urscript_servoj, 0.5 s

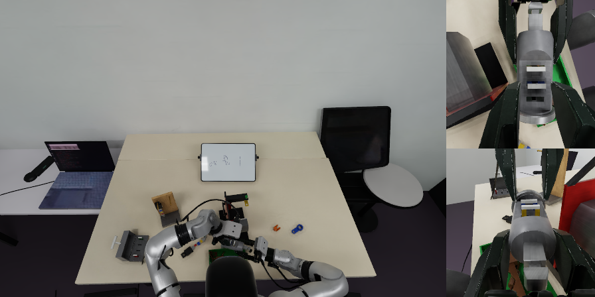R joints -48 -82 89 -19 63 -40 19, 229 -46 119, 33 94 -7, 94 -33 -2, 36. L joints -99 45 -69 -7 -44 49 -65, 242 -14 150, -18 -44 -88, -94 33 2, 26. Camera -55 12 1009, 67 -2 -75, -5 -100 -2
servoj([-0.8337, -1.4329, 1.5532, -0.3292, 1.0948, -0.7053, 0.3274]) # right
rq_move(143) # right
servoj([-1.7321, 0.7788, -1.2024, -0.1259, -0.7657, 0.8491, -1.1395]) # left
rq_move(175) # left

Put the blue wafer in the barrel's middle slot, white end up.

servoj([-0.8337, -1.4329, 1.5532, -0.3292, 1.0948, -0.7043, 0.3274]) # right
rq_move(255) # right
servoj([-1.7919, 0.7930, -1.1869, -0.0819, -0.7724, 0.8518, -1.2159]) # left
